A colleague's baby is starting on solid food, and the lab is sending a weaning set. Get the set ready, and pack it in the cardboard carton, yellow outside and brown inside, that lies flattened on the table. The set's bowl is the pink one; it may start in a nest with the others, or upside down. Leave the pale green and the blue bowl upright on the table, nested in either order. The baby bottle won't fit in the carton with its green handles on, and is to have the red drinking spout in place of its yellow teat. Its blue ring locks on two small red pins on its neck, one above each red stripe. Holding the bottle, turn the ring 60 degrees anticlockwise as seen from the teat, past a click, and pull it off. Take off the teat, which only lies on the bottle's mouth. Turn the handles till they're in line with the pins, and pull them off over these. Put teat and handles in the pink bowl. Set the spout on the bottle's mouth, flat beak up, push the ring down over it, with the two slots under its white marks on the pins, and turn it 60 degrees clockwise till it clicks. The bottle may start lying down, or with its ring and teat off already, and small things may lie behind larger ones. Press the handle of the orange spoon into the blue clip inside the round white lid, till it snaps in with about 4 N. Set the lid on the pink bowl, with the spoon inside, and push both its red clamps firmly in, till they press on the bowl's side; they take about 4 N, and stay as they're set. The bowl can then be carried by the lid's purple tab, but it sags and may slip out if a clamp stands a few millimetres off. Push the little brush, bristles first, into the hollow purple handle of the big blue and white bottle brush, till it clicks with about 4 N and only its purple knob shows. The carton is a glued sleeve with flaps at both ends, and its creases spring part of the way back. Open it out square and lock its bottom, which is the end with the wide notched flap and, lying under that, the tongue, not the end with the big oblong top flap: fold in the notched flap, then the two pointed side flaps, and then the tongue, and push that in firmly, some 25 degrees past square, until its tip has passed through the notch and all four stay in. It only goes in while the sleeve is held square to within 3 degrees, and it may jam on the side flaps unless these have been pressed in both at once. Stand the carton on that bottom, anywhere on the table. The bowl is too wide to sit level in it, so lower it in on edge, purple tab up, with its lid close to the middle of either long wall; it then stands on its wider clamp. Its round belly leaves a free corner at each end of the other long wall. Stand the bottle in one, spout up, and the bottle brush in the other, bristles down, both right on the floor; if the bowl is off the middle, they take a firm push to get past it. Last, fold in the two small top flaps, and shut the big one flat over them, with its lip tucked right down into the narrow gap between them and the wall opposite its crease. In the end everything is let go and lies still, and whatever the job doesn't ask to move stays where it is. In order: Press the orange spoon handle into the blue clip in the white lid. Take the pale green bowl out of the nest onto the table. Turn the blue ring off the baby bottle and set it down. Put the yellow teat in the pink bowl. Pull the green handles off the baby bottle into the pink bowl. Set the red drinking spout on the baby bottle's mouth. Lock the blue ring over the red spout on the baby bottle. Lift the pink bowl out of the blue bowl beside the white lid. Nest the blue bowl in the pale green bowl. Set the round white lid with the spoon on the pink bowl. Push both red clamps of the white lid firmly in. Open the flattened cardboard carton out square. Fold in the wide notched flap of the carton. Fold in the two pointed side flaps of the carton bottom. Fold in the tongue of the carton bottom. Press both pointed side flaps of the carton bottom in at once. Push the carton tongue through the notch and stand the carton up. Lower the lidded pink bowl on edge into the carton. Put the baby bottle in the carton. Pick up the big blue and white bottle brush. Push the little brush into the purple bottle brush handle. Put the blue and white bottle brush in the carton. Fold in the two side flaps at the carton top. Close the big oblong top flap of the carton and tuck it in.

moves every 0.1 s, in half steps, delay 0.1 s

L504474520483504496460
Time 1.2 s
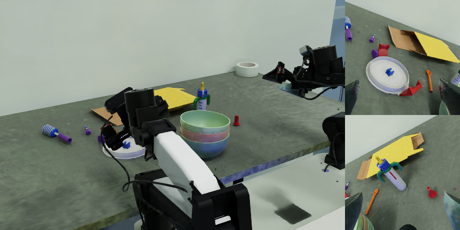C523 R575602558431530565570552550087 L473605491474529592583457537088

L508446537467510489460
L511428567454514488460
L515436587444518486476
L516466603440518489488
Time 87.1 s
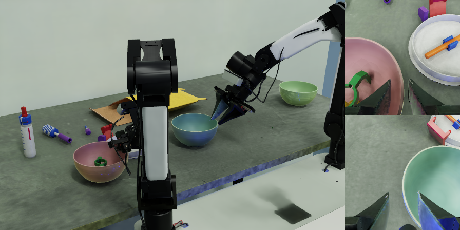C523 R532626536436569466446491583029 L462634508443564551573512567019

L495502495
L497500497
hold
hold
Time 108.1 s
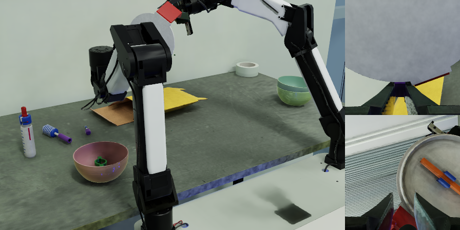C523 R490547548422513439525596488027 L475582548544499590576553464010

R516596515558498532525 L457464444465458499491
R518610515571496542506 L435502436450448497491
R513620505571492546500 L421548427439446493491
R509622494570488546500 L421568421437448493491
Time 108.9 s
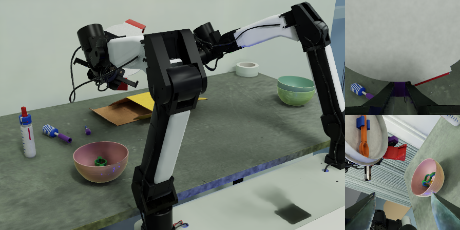C523 R496592544424519438480584550059 L453591520492557582592535485010

R488612437538468543500 L463568396438476499491
R485608432535466546500 L470568390436482498491
R468598427536464552500 L477564386432492497491
R455590424539464557500 L481560385429498493491
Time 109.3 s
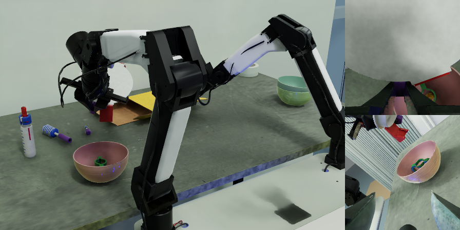C523 R494614532434516427450563559059 L446605500482585549595528487010

R425550439546470562500 L487554394430510489491
R402512456551478565500 L489548402431522486491
R401484479547490557500 L493536424441528484491
R410482491541498546500 L497526439449528484491
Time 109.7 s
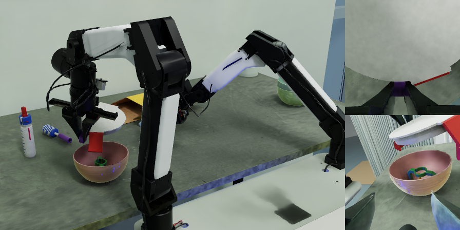C523 R479621521443515419422519559059 L442616481489599507595512472010

R449496501524502523500 L503512467471518488491
R482508502510502506500 L505500485489508494491
R497516503 L507494494
R497514503 L506494499
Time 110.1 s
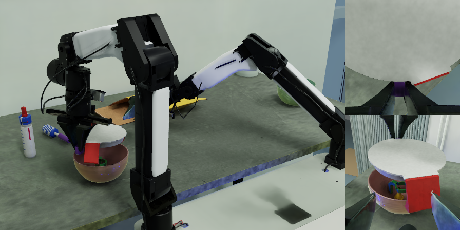C523 R470619520441516421420497560059 L441618476494599490593502462010

R498512502 L506496499
R498512502 L508496498
R498510502 L506496499
R498506502 L504498501
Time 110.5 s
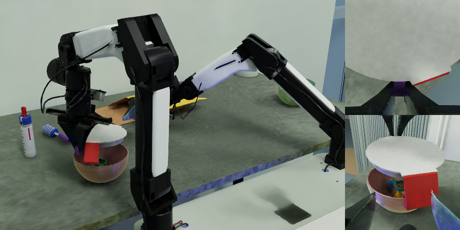C523 R470620520441517421420498560059 L441618475494599490592502462010

L504500501
L502500502
hold
hold
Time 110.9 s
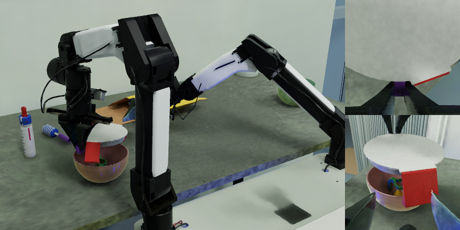C523 R470620520440517421420499560059 L441618476495599490592501461010

hold
L502520491496500501491
L504540483491500504491
L501548485491500504491
L495544495497500505491
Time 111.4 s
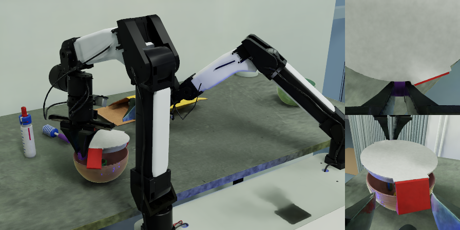C523 R470620520440517421420499560059 L443622474495599487592499461010

L495530505
L498520511
L501516512504498501491
L500518508506498499491
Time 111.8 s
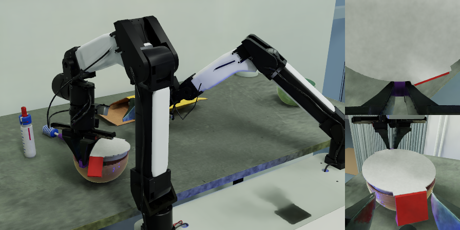C523 R470620520440517421420499560059 L443627475494599488592501461010

L499518506507498496491
L498520502509500496491
L500522502509502496491
L500522502512502497491
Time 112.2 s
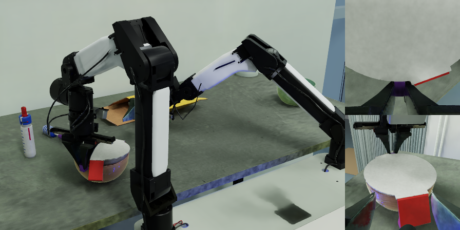C523 R470620520440517422420499560059 L443631475496600492592500462010

L498520502512500497491
L498520502510500498491
L498520502509502496491
L500520502509502496491
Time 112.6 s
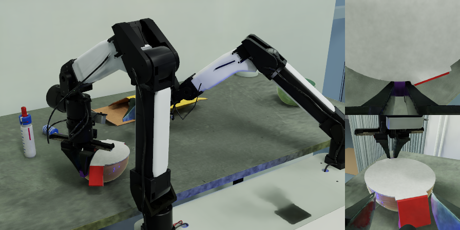C523 R470620520440517421420499560059 L443634475498600498592501462010

L500514502506502499491
L500510502
L500508502
L500508502
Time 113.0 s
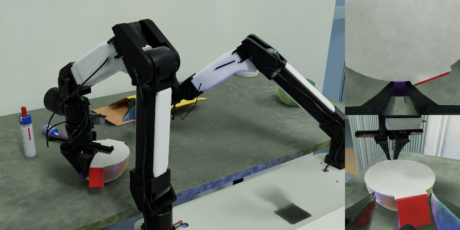C523 R470620520440517421420499560059 L443635475499600501592501461010

L500508502
L500508502
L500508502
L500508502
L500490498494500501491
L499472496487500505491
L498458492481498506491
L499452488479498509491
L495468487481498508491
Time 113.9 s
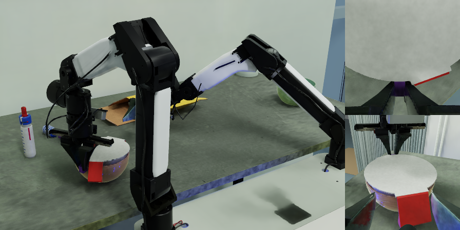C523 R470620520440517422420499560059 L442630475496600495592501460010

L494482489483498506491
L495496497491498504491
L499504504
L500510508502498500491
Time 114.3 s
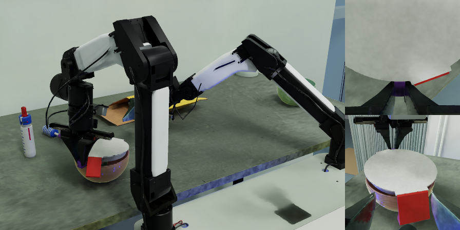C523 R470620520440517422420499560059 L442627475494599488592501460010

L500514508504498499491
L501516504507498496491
L500518500509498496491
L498518500511500495491
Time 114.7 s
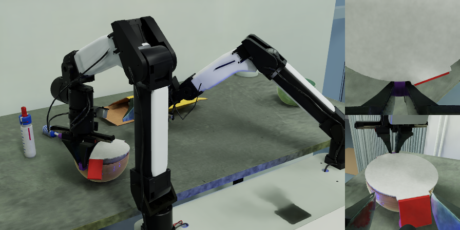C523 R470620520440517422420499560059 L442630476496599491592500461010

L496516501512500497491
L497516503510500498491
L498516502510502498491
L498516502510502498491
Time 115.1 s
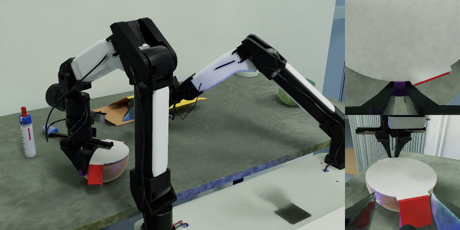C523 R470620520440517422420499560059 L442634475499600497592500462010

L498516500510500498491
L498512498
L496508501
L496506501
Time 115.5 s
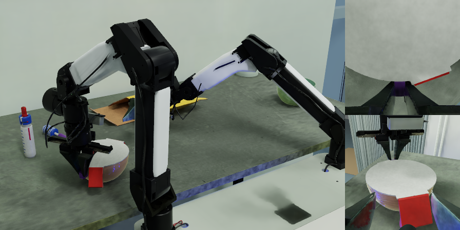C523 R470620520440517422420499560059 L442636475500600502592500462010

L496506501
L498506500
L498506500
L496506501
L496506501
R492520502506500489460 L498506500498500502514
R483540506511500477460 L498506500498500502509
R485566514516496480460 L494478489500500500506
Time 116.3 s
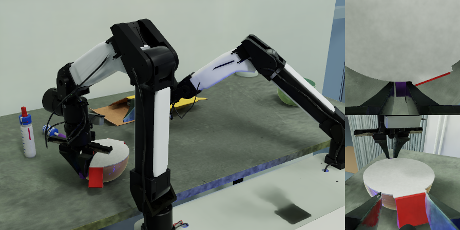C523 R468621521441521422420500561036 L442636475500600502592501461016

R491586523520492487473 L495450477
R487580515523498491488 L515430464522494489481
R480564504524504489500 L535428455543490480481
R485528495515502495500 L548456457558490473494
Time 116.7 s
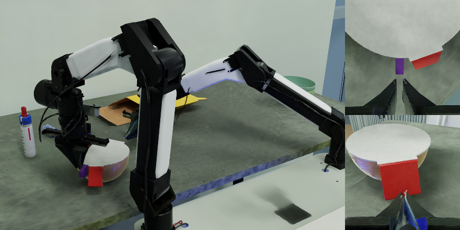C523 R465635525444536425420501560000 L442627471502599512594502465003

R496510493506500499500 L550486465563494470500
R501504496 L538518475567498471500
L525536482571498476500
L518548496574500482500
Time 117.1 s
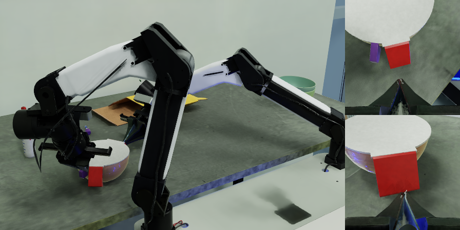C523 R464638524445540427420500561000 L449627464517584551596496474000

L511548506575502488500
L505538515566502494500
L506528517559500497500
L505510511535502501500
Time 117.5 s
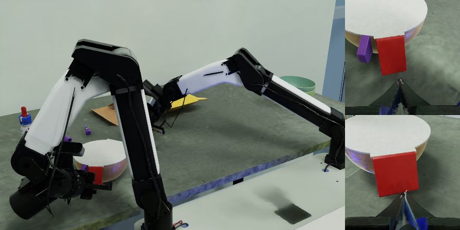C523 R464638524444540427420499561000 L451637465524551583596496474000

L505498505513502503500
L504490501
L506492501
L508494500
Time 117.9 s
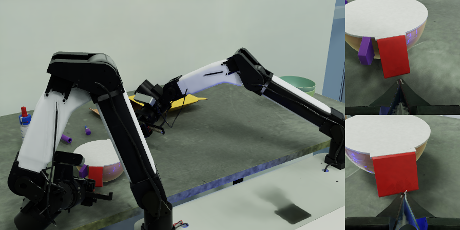C523 R464638524444540427420499560000 L450639466523542588597502474000

L508494500
L506496501
L506498501
L504500499
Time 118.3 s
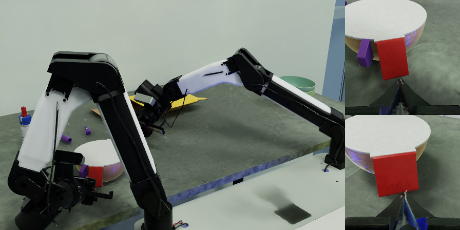C523 R464638524444540427420499560000 L451638466524542588596501474000

hold
hold
hold
R492498481 L500500520
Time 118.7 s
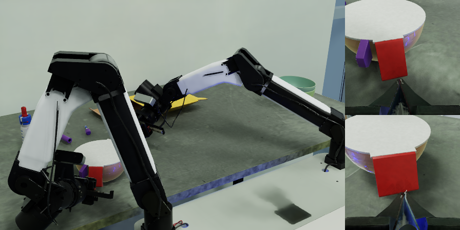C523 R464638524444540427420499560000 L451638466524542588596500473000

R484498463 L501500541
R482504457 L495504542
R486512462 L491508535
R488516472 L492510530
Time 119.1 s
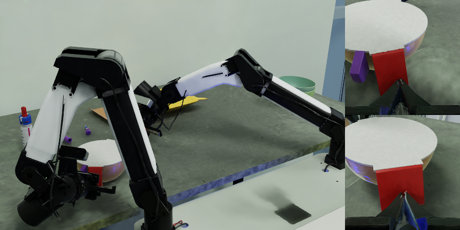C523 R461637519444539427420498560000 L452639472526543586596499472000

R489518470 L491510533
R491518457 L493504532
R495516448497496495500 L493496534505496503500
R497512441497494495500 L496488536506496501500
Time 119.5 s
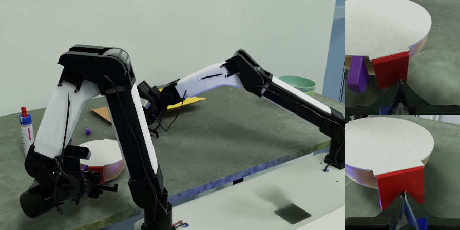C523 R459637519441540430423495563000 L453641476526545585596499472000

R503508428494492493500 L496484540510496500500
R508508425492488493500 L493482532512494499500
R512504426490484494500 L491482523515494501500
R515502421489480494500 L488480519515496503500
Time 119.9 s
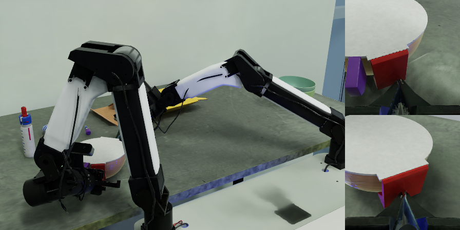C523 R456639520437543436427493568000 L454642479526548584596497472000

R517502420487480495500 L488480519515498503500
R517502420487478495500 L490480519515498503500
R517502420487478495500 L490480519515496505500
R517502418487478495500 L489480517515496505500
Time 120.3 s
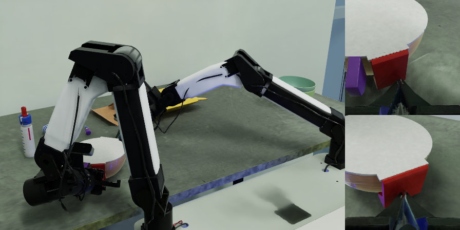C523 R456639520436543436427493568000 L454642480526548584596497472000

R517502420487478495500 L489480517517498502500
R517502420487478495500 L489480517517498502500
R519502420487478495500 L487478517515496503500
R519504420487478495500 L487478517515496503500
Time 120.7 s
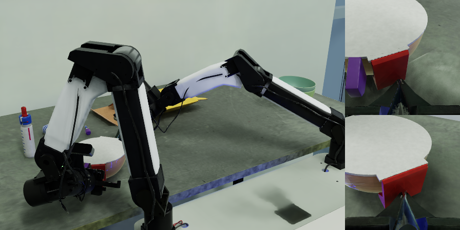C523 R456638520436543436427493568000 L454642479526548584596497472000

R519504420487478495500 L487478517517496502500
R519502420487478495500 L489478517517496502500
R517502420487478495500 L490478519517496502500
R525498447487478495500 L487476488515496503500
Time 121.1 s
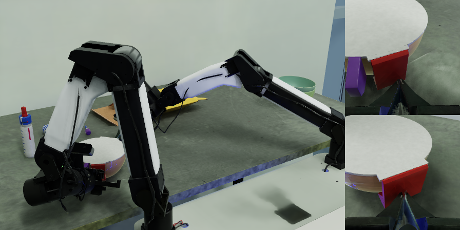C523 R456638520436543436427494568000 L454642479526548584596497472000

R532494477487478495500 L487472458515496503500
R538490514489482498500 L472450465510506506540
R532490561498494498500 L461438482500516508540
R551486593503504495500 L461430535492524508540
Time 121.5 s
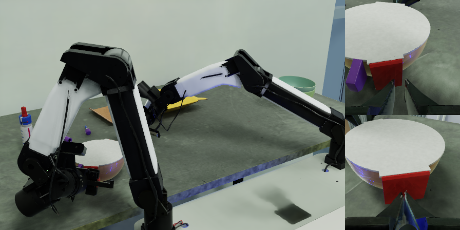C523 R461637519444540427420499560000 L449636474525544586596500471021

R571476591505504495500 L470428578487530505539
R587472579507504494500 L487440609480530502526
R594468576507506494500 L503456618475526499511
R600470572507508492500 L519480623475522499500
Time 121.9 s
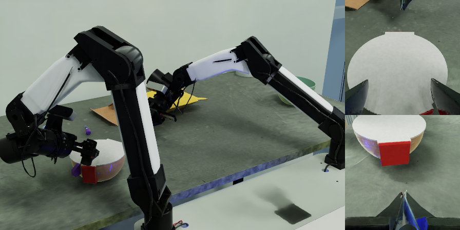C523 R475632537442544431423499564000 L445623489541554574587501451069

R601472570507508492500 L522494626476520501500
R604476565507508494500 L525512625480516502500
R608478564507510494500 L526518627485512505500
R610478562505512495500 L526526627491510504500
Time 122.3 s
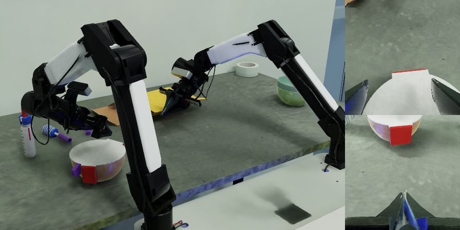C523 R494625551439548437427499569000 L451622513551564558578494438070

R610478562505514495500 L525528632497508505500
R611482560505518495500 L527528631503508503500
R611482560505518495500 L529526631509510502500
R608482562505522495500 L529526633516512499500
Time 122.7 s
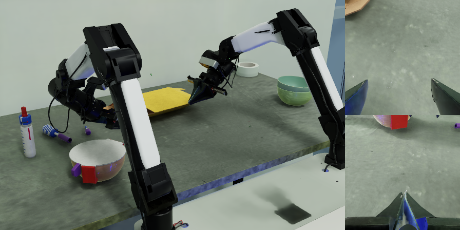C523 R515620564433551445436498576000 L458628537554567551573493432070

R608484564505524495500 L532524634520512496500
R605484569505526497500 L534516636529516492500
R602486574505528495500 L534510636536520488500
R599486579505528493500 L529506621542522487500
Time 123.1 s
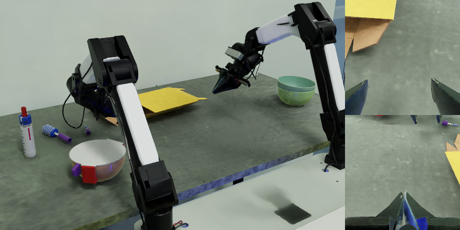C523 R536616578425553460450495586000 L464634561561560552565499424070

R596486581505530493500 L523500605542522487500
R592486584504530489500 L514494563529514492500
R587484587501528487500 L506494525515508495500
R574488578494522483500 L500492510510502498500
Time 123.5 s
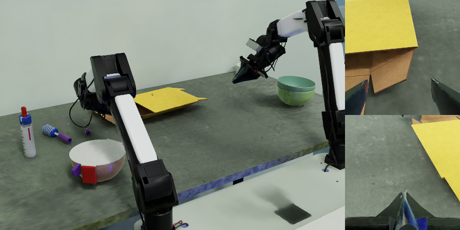C523 R554613596421557479468492595000 L468635577570546555557509419070

R565496564487518478500 L499498506508502498500
R537502527488508484500 L499498506
R516506500492502492500 L497494507506502499500
R502506491493500495500 L497498505
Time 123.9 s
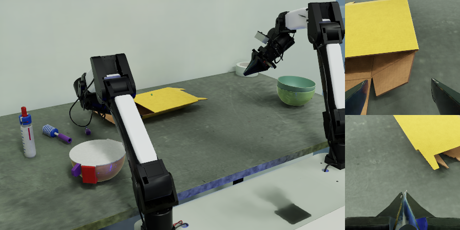C523 R563611607424563485478497597000 L468635578571544555557511418070

R501506494
R501504496
R501506496
R501504496
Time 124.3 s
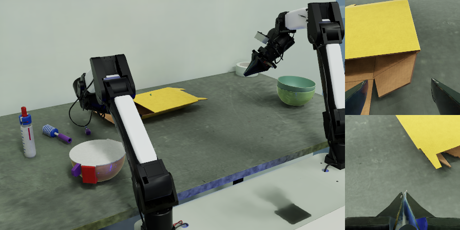C523 R564611607425564484477498597000 L468635578571543555557512418070

hold
hold
hold
hold
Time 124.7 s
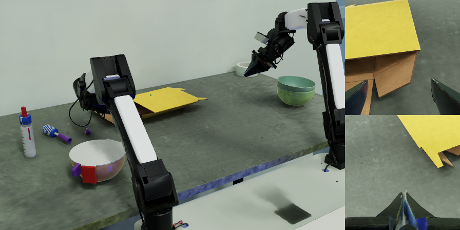C523 R564611606425564483478499597000 L468635578571543555556512418070

L521510514
L541520528
L555528537
L551534538
L543532536
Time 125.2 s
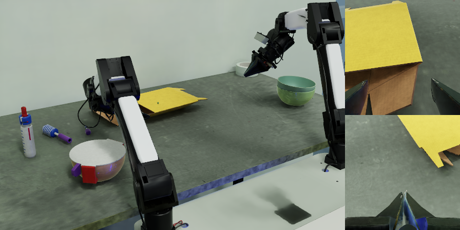C523 R564611606425564483478500597000 L475637583572542555555512418070

L539530537
L519516531498496500481
L501506524496496499481
L488500521496496499475
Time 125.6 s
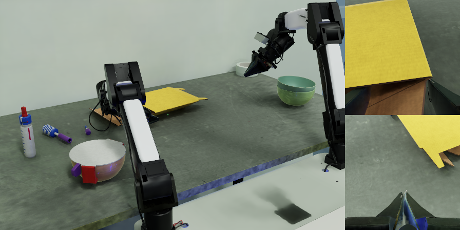C523 R564611606425564483478500597000 L482642589573542554555512417057

L486500519494496499484
L489494515491494496480
L496490511489494494487
L502478508489494494483
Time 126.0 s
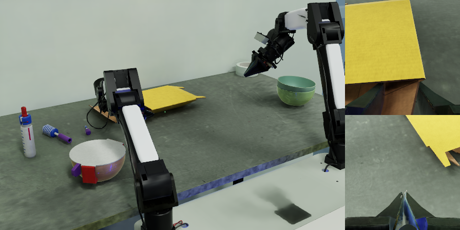C523 R564611606425564483478500597000 L479640593572542555557510419030

L504476499486494493487
L505478497484492491476
L503476495484492491480
L503486495484492493485
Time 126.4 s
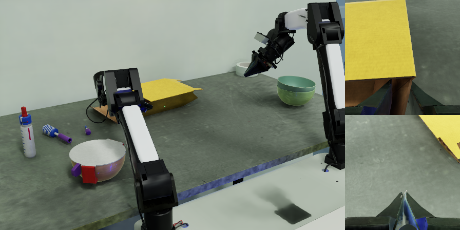C523 R564611606425564483478500597000 L479634594572541556559507420013

L505502493482494494491
L503506495487496497492
L503508495489496498493
L503514495489496498493
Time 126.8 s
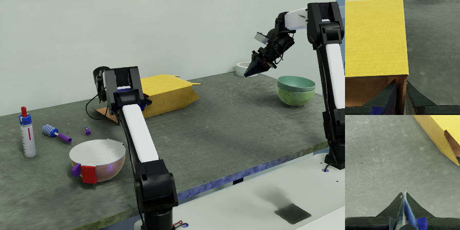C523 R564611606425564483478500597000 L479632594572541556561503421008

L503512495489496498493
L503508497491498498493
L503508497492498500493
L502508498494498499494
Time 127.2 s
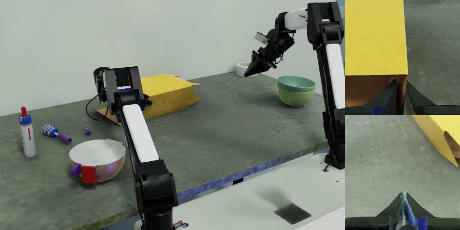C523 R564611606425564483478500597000 L480632593572542556561500421007

L502508498
L500508498
L500508498
L500508498
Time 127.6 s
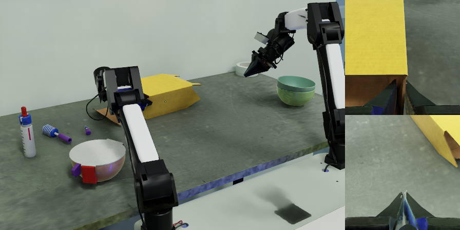C523 R564611606425564483478500597000 L480632593571542556562500421007

L500508498
L500506498
L500506498
L502506498
L500506498
L500506498
L502504498
L510494481498504500494
L519484465498508500494
L531486446500516502494
L539488436504522501494
